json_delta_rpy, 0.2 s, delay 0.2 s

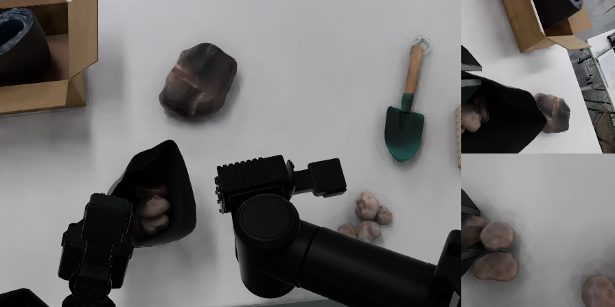R 444 -4 14, 0 0 -100, -98 -18 0, 36. L 435 198 153, 76 1 -65, -19 -95 -23, 9. Camera 217 37 1031, 31 -1 -95, -4 -100 0

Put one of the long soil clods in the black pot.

{"right": {"position": {"x": -0.9, "y": -0.7, "z": 10.5}, "rotation": {"roll": 0.0, "pitch": 0.1, "yaw": -0.2}, "grip": 0.00}, "left": {"grip": 0.00}}
